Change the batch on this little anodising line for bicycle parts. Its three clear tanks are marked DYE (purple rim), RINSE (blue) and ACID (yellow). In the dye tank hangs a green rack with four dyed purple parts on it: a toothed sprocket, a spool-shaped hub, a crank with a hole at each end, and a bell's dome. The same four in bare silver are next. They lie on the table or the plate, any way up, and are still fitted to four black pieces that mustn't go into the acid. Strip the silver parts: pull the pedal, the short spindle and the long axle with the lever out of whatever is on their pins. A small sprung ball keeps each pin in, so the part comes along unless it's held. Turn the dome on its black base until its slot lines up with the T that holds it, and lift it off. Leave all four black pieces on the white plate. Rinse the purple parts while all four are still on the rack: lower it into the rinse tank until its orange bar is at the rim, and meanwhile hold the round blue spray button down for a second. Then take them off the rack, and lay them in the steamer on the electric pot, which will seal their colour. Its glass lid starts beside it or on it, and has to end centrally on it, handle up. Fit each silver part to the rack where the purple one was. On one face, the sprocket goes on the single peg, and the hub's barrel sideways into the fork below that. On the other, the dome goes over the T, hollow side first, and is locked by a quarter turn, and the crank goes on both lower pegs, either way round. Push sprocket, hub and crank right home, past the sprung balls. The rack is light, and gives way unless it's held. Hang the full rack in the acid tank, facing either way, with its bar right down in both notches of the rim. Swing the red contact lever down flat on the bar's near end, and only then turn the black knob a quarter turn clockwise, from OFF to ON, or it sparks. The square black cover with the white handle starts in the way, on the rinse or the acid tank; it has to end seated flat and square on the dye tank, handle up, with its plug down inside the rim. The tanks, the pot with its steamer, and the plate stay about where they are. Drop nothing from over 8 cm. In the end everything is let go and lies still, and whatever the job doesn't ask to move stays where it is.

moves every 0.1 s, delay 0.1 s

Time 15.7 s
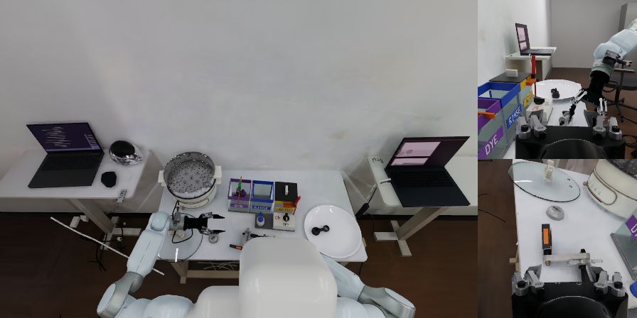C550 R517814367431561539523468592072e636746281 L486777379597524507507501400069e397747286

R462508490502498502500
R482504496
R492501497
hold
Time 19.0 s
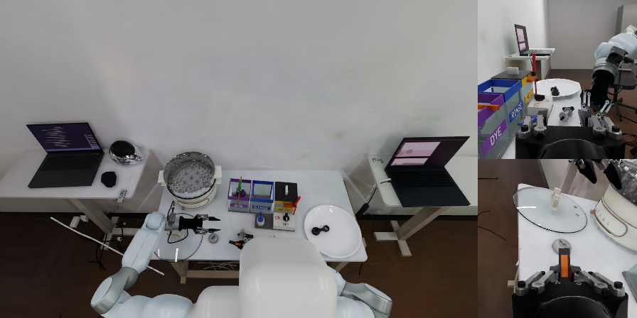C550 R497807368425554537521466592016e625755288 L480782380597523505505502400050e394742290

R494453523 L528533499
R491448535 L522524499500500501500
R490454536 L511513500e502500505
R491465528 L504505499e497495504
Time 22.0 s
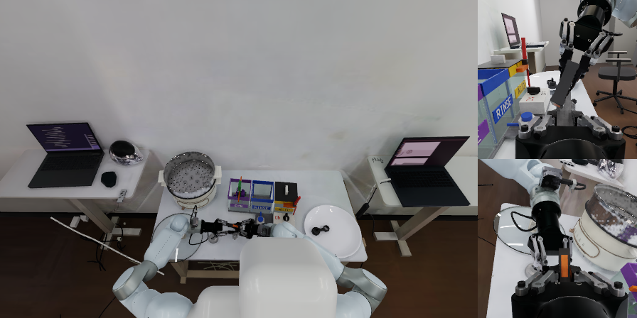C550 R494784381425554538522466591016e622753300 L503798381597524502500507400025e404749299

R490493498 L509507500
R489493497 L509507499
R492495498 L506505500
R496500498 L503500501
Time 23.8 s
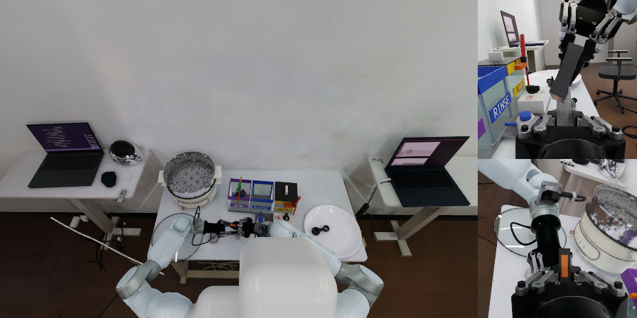C550 R492781380426557536520468593016e622750304 L506801381597525502500507400025e406750300

R569471517495500489490
R572473517495500488490
R571477515495500488490e534449503
R571481516495500488490e530450500
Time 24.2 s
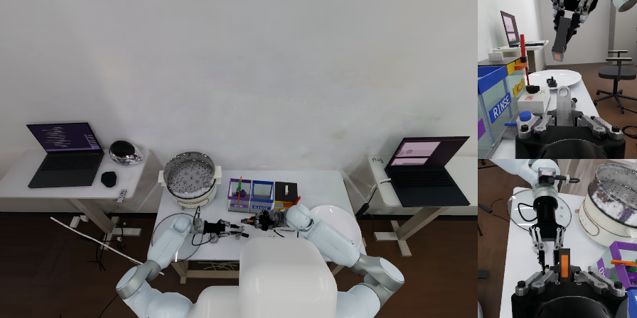C550 R515772382434571526513476596016e633736306 L506801381597525502500507400025e406750300

R571494512495500489490
R569502511495501490490
R568518506495501491490
R566525504496501492490
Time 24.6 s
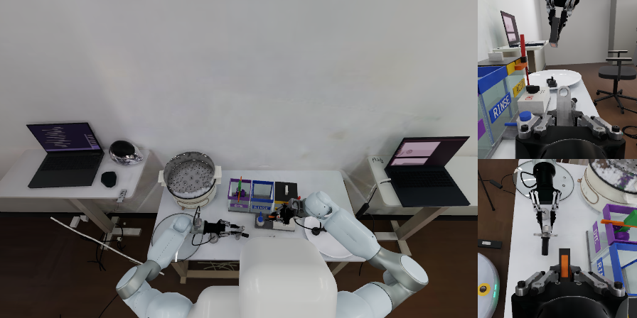C550 R541771384445581519508482598016e643721303 L506801381597525502500507400025e406750300

R566535499495501493490
R565539498495500493490
R565542497495501493490
R563540497495501494490
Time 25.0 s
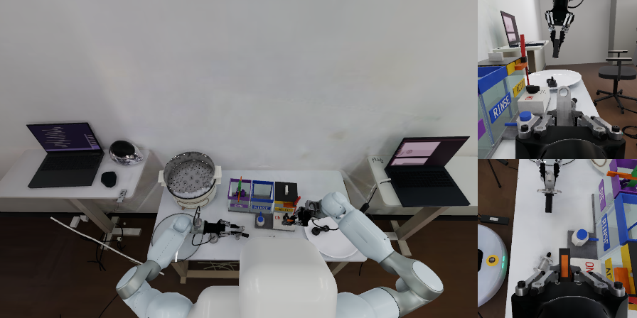C550 R566784384452587514506487599016e647716296 L506801381597525502500507400025e406750300

R564541495495501493490
R564541496495501493490
R562540495495500494490
R563540496495500494490
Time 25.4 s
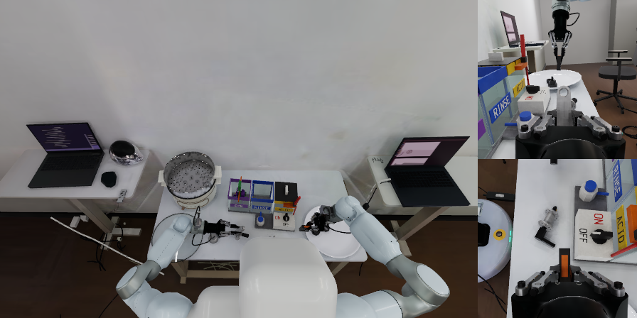C550 R590800382460591509504492600016e649715293 L506801381597525502500507400025e406750300

R563540496495501493490
R560540496495501493490
R545540496496500496490
R532540497497500497490
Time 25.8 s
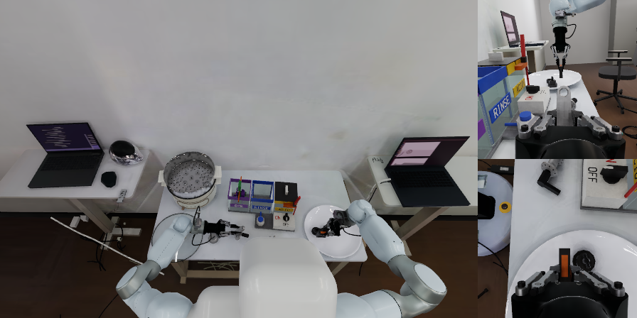C550 R615815381468595503504498600016e648717293 L506801381597525502500507400025e406750300

R514531498
R502522499
R498510500499500501514
R498506499499500500514
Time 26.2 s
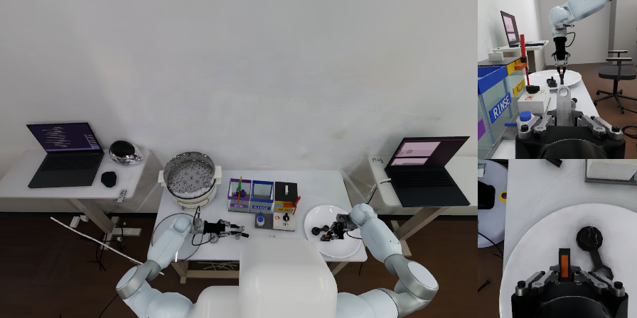C550 R621825380470595502504499600016e646720296 L506801381597525502500507400025e406750300

R498505498499500500512
R498502500
R498501500
R498501499
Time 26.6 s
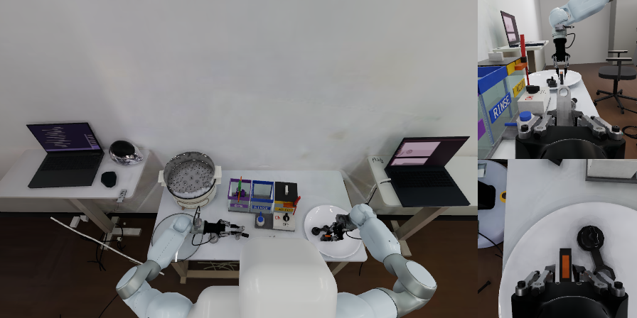C550 R621826380470595501504500600028e646721296 L506801381597525502500507400025e406750300

hold
hold
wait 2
R502492500 L508498499499500503490
R504484500 L517496499499500505490
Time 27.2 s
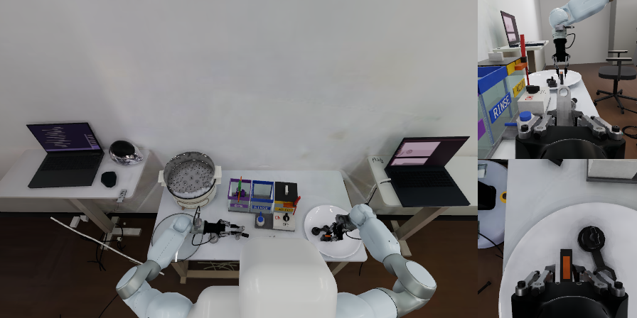C550 R620826380470595501504501600028e646720296 L506801382597525502501507400025e406750301

R503469502501500501500 L534490496498501509490
R500458502502501503500 L546488494497502512490
R477463501504502510507 L554482493498503512490
R458472498506503516507 L555483493497502512490
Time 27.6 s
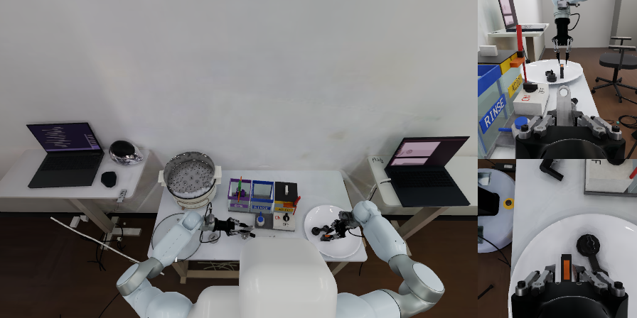C550 R618815380465594502505499600029e648717293 L520798381592539502500503400025e407749303

R445483493505502517510 L542486494498502509490
R443487491504502515506 L529490495499502506490
R440490493503502513500 L511498498500501504490
R439491493502501511500 L504500498
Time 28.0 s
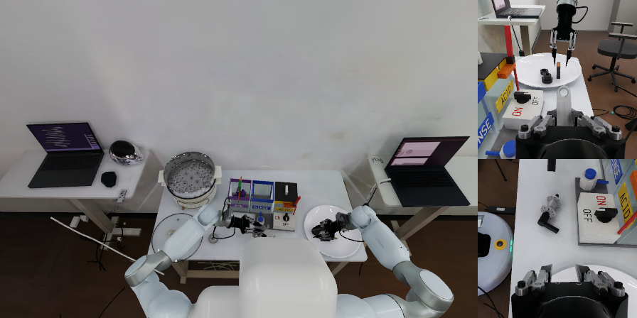C550 R596807379445583511510493599039e650715288 L535793380587549499499500400025e412749310

R437492495502501510500 L499502499e503504498
R435492496503501509500 L499503499e503504497
R434493495502500509500 L500502499
R434492494502500509500e491523502 L499503499
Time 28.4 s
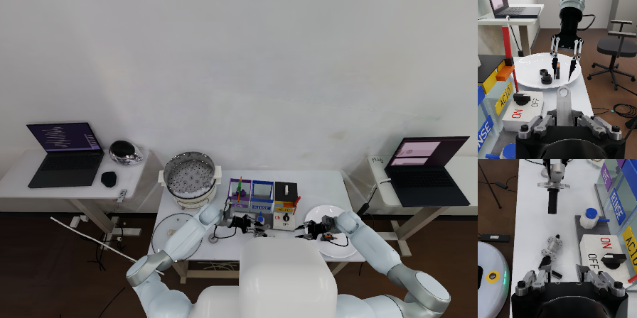C550 R572804379435574516514491599039e649719287 L535793380587550499498501400025e413749310

R434492495502500509500e489527503 L499502499
R433492495502500509500
R448495496502500507500
R462495496502500506500
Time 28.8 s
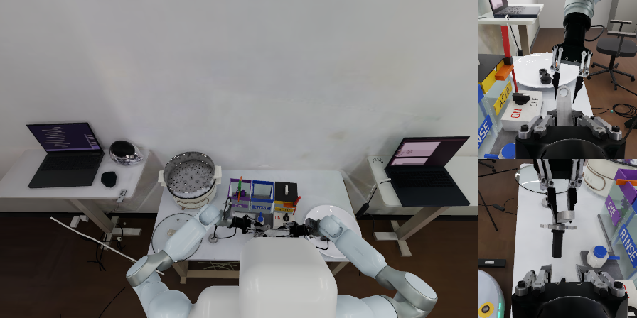C550 R547801378427566519516489598039e646727289 L535793379587550498498501400025e413750310

R483498498
R494499499
R499499501
hold
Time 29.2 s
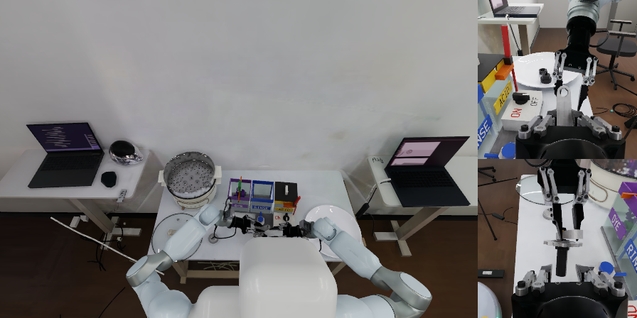C550 R541800377425563520516489598039e644730290 L535793379587550499498501400025e413750310

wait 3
R495504500499502499500
R490508500498505499500
R480514499498504499500
R475520499498503499500
R477517500
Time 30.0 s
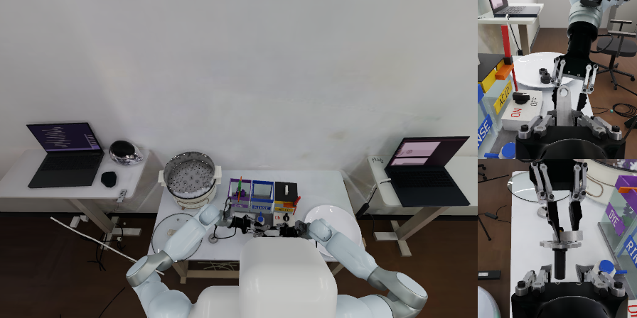C550 R536804379427565523522490597039e642733291 L535793379587550499498500400025e413750310

R484513500
R493507501500500500461
R498504500500500500461
R501502499500500500472
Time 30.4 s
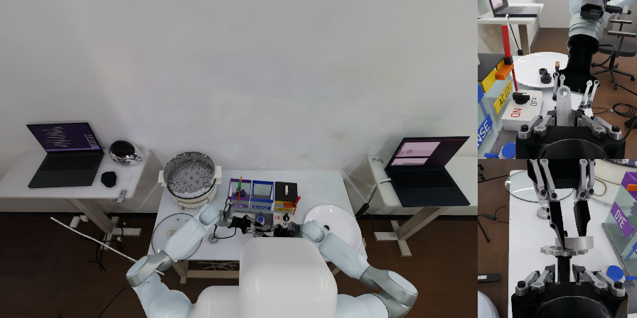C550 R531808379427565523523491597024e639737293 L535793379587550499498500400025e413750310

R501502499500500500481
R501502499500500500481
R501502499500500500481
R501502499
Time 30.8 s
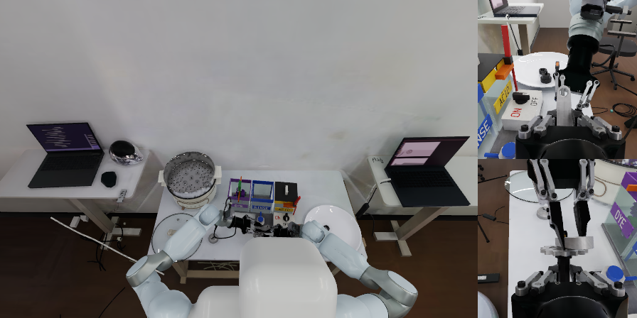C550 R531808379427564524523491597020e639737293 L535793379586550499498500400025e413750310

R501502499
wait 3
R502502500 L499499500
R503504499 L498497500
R506507499 L495494501
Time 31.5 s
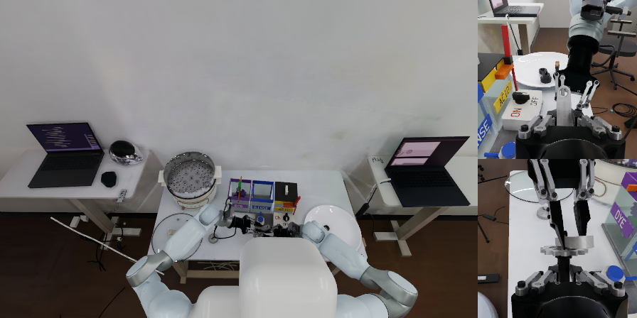C550 R531808379427564524523490597020e639737293 L535793379586550498498500400025e412750310

R508509499 L493491501
R506506500 L494491502
R503502501 L496494501
R501499502 L497497500
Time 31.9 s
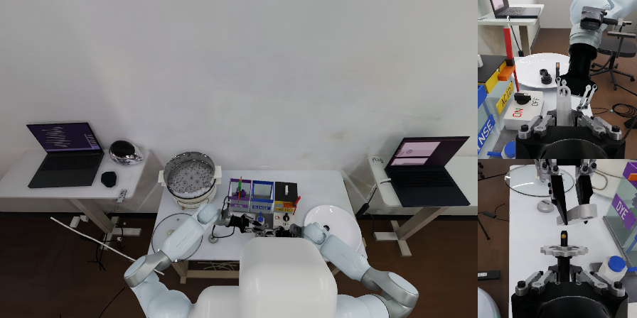C550 R534812378428565523523491597020e639737292 L533791380587550499498500400025e411749310

R499497502 L498498500
R498496501
R498496501
R498496502
R497495502
R497496502
R498496502
R498497501
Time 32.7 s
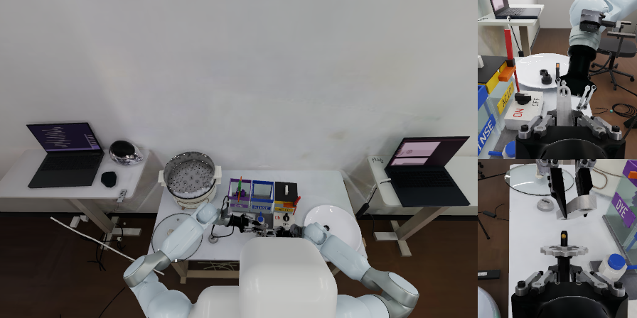C550 R534812378428565523523491597020e639737292 L532790380587550499498500400025e411748310

R498498501
hold
hold
hold
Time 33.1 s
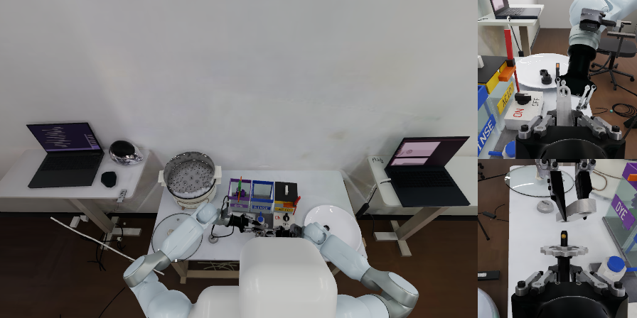C550 R534811379427565524523491597020e639737292 L532790380587550499498500400025e410748310

hold
L493498502500500501490
L485497504500500503490
L467513514501499511490
L455529521502499517490
L447538525502498520490
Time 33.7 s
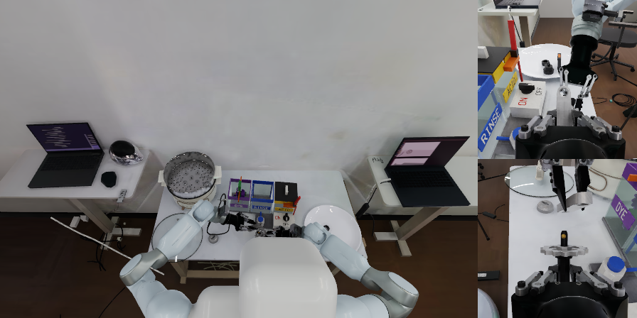C550 R534811379427564524523491597020e639737292 L524793383581558499498501400025e408745311

L446540525501498521490
L446540525501499521490
L446540525501499521490
L446540525501499521490
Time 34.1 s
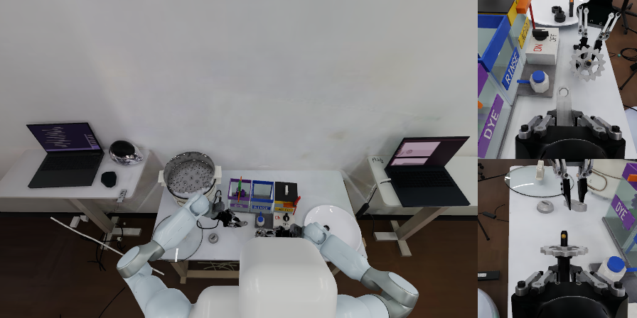C550 R534811379427564524523491597020e639737292 L502809393561579502499504400025e407739316

L448539524501499520490e509495514
L460538519501499516490e511502510
L472538513501499511490
L486530505500499505490
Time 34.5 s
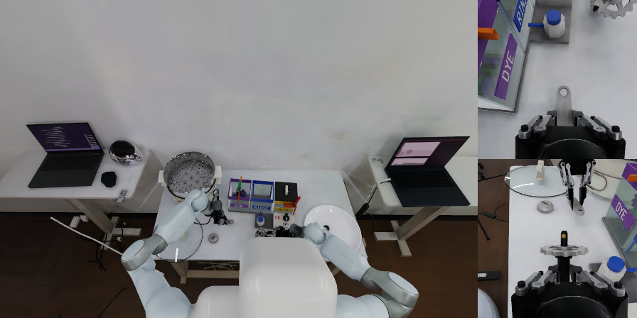C550 R534811379427564524523491597020e639737292 L485824402539592505499506400025e409737321

L494522501
L498512499500500501514
L500507498500500501514
L500503499500500500512
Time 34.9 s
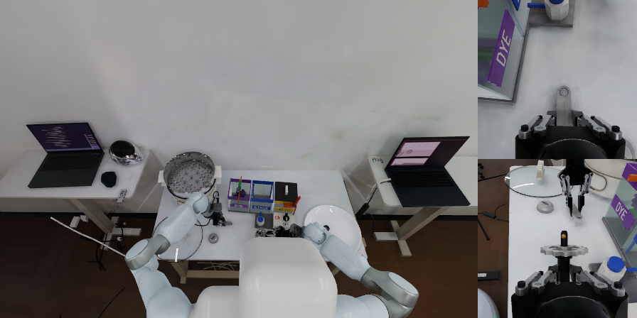C550 R534811379427564524523491597020e639737292 L482830403536593506499506400030e412738322

L500503498
L500503498
L500502499
hold
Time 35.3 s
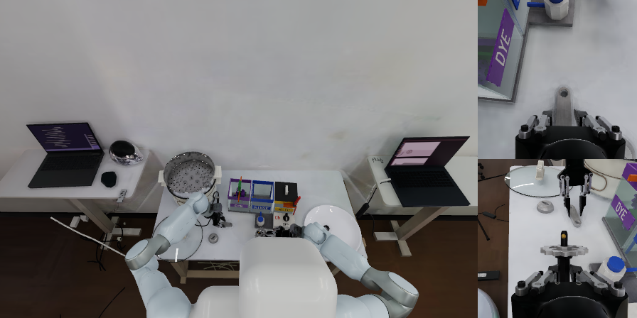C550 R534811379427564524523491597020e639737292 L482831403536593506499506400037e411738322

hold
R489499500499498501490 L497493499
R479498500498496503490 L495485499
R456496500498492506490 L493468496500501497500
R439496500497490509490 L494454494500501494500
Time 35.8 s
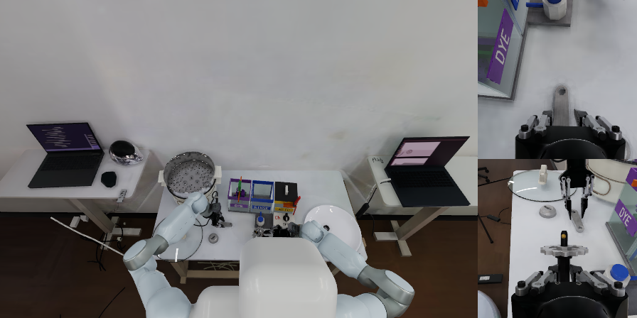C550 R528811379425563520520493598020e636740295 L481827401537593505499505400037e409737320

R429493501497489510490 L503449482500503483524
R428493501496488510490 L515450469499505473524
R444494501497491508490e460521525 L514458459498506470538
R459496501498494506490e469516516 L516459458498506469525
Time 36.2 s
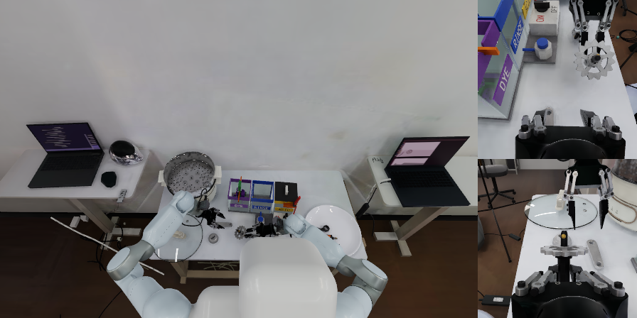C550 R504808380416553505506499600020e623748307 L484807392562578500495504400062e400734312

R480499500499497503490 L512469468498504476523
R493500500 L506481479498502484512
R500501500 L503490490499501492507
L499498497
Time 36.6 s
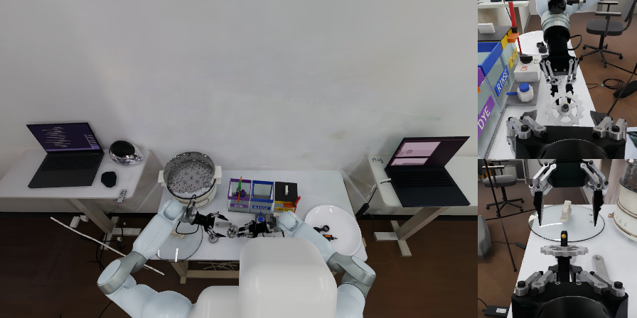C550 R496807380413550501502501600020e616752310 L489796381583556494491504401089e395736303

hold
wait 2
L503504500500500498500
L506509499500500496500
L514516499500499495500
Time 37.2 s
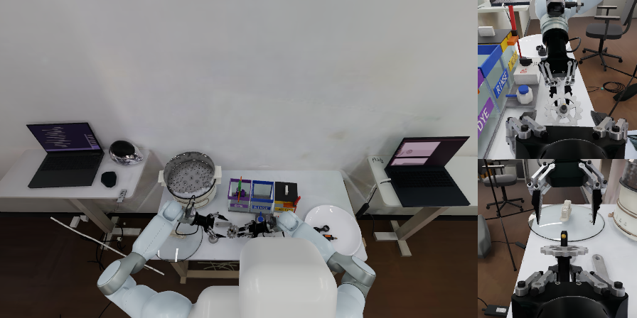C550 R497808380413550501502500600020e616752310 L489796380584554494491504401089e396737302

L520519499500499495500
L518514498
L513510498e503501505
L505505500500500501460e499496504
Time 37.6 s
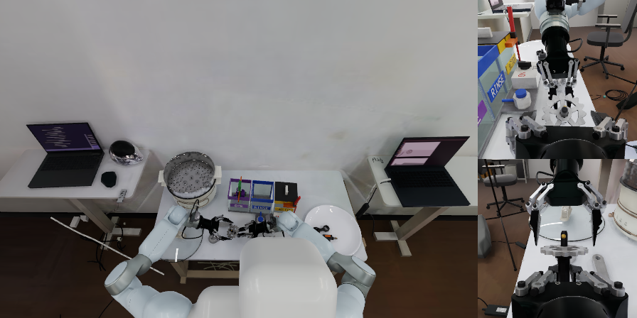C550 R497808380413550501502500600020e616752310 L496801380587549495492505400089e399741302

L501502499500500501460
L499500501500500501460
L500500501500500500460
L500500501500500500460
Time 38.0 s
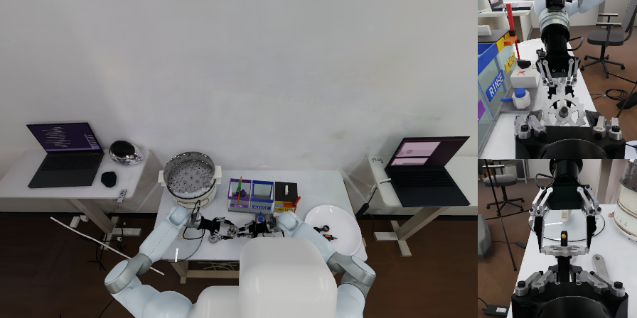C550 R496808380413550501502500600020e616752310 L497802380587549495492504400073e399740303

L500500501500500500460
R502502499 L499498501
R503504499 L497496501
R506509499 L494492501
R509513499 L492488501
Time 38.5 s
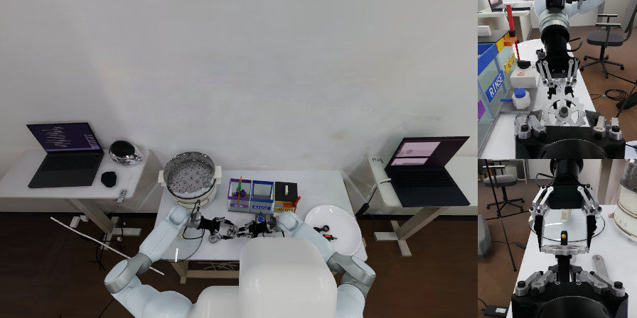C550 R496808380413550501502500600020e616752310 L496802380587549495491504400073e399740303

R509512499 L492489502
R508510500 L494491502
R505506499 L497495501
R503503500 L500497500
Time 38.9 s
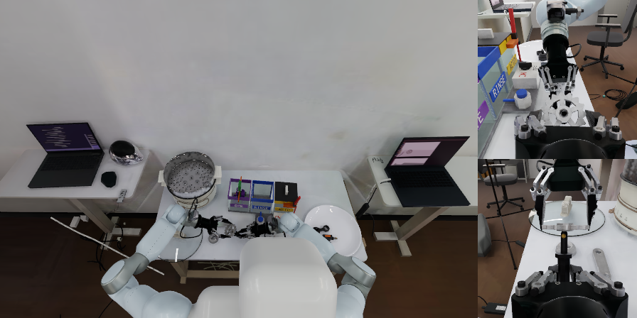C550 R499811380413550501502500600020e616752310 L493799380587549495492504400073e397739303

R502502499 L501498500
R502501500 L501498500
R501501500 L501498500
L501498500
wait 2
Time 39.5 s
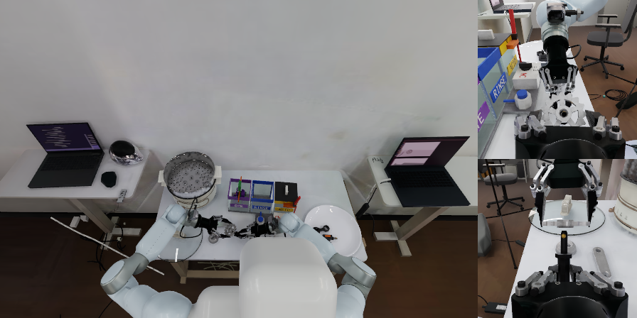C550 R499812380413550501502500600020e617752309 L494798380587549495492504400073e396738302

hold
R509505501501500499490 L496499499500500502490
R517509502 L492498498500499505490
R541502507501501494490 L490521493500498518490
R559492512502502490490 L492544487499497529490
R569483519504502488490 L496553480499498533490
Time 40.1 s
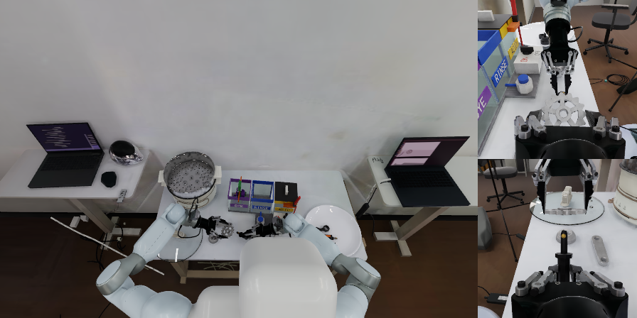C550 R509814380416555502502500600020e621749308 L489804379576564498495502400073e394736302

R570481520504502488490 L497553479499498533490
R570481519504502489490 L500546484499499523490
R571481519505502489490e525476488 L504541488499500514490
R571482519504502488490e521478488 L498531495500500508490
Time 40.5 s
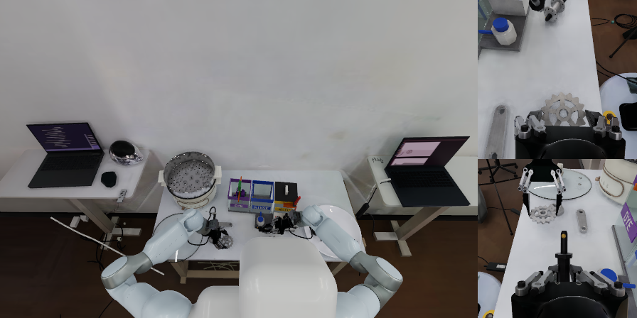C550 R536808386426567505503495600020e633738305 L488825373546589499498500400073e396736305

R569481519504502489490 L499521497
R568483519504502489490 L498511499500500500514
R570485520504502488490 L499507497499500500514
R569492521505503487490 L500503498499500500512
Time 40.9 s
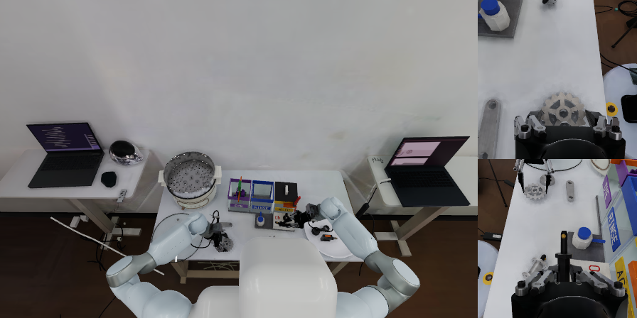C550 R563803391438578509503491600020e640730301 L487831373542591500498501400078e399738306

R567498522505503487490 L500503499
R565509520504502485490 L499502499
R563515522504502484490 L499502499
R560521523505502484490
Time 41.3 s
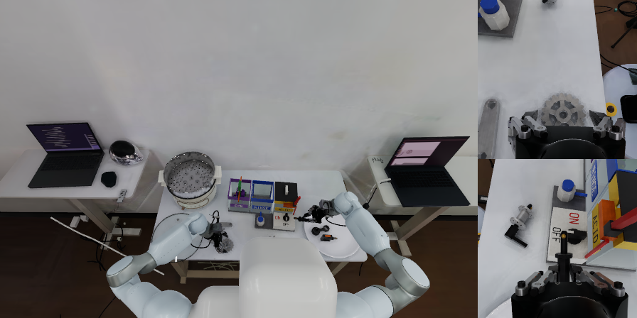C550 R590805399456588516503484599020e643724301 L487831373542591499498500400085e399738306

R559526524505503483490
R556529523504503483490
R554529524504502483490
R541530519504501488490e488513510
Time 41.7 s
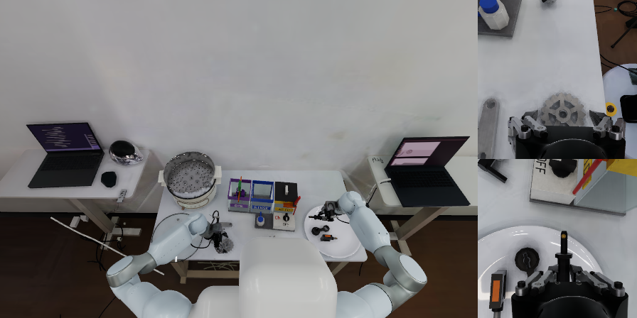C550 R616816407480595523502477597020e642724304 L487832373542591499498500400085e399738306

R527532514503501492490e487516508
R510527506501501497490
R500520502
R497510501500500500514
